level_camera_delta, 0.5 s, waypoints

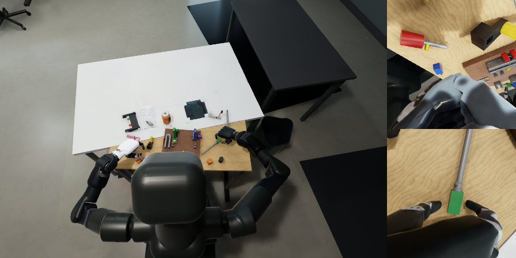R 184 1109 513, -18 97 -14, -78 -5 63, 34, tips -22 104 165, -24 158 181, -27 98 112, -46 102 113, -63 103 107. L -277 1040 408, 66 74 -14, 43 -22 88, 23, tips 47 111 158, 49 159 162, 42 111 102, 62 113 95, 77 117 89. Camera 1125, 1 88 47, 100 -2 0

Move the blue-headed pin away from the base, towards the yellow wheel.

R499421487501501500506t500501500i500500500 L547545460497502552506t500501500i500500500
